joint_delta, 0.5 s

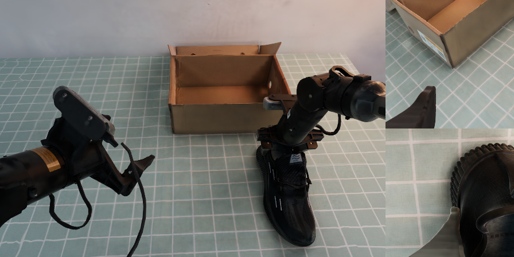R joints 18 104 -70 2 52 17, 350 -184 61, 11 2 -99, -1 -100 -2, 74. L joints -33 51 -39 -3 24 20, 257 147 235, 70 -43 -57, -63 -74 -22, 100. Camera 20 33 563, 62 0 -78, -1 -100 -1

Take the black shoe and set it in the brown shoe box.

R509444438519601724458
